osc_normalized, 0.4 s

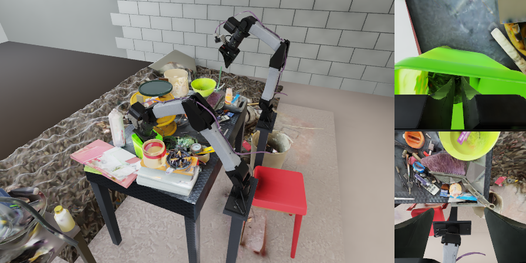R 274 -352 316, 50 -1 -87, 0 -100 1, 87. L 510 234 49, 44 -13 -89, -28 -96 0, 10. Camera -94 985 807, 32 -74 -58, -92 -39 -1

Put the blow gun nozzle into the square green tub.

[0.000, 0.000, 0.000, 0.000, 0.000, 0.000, -1.00, 0.003, 0.000, 0.003, -0.003, -0.017, -0.001, 0.47]
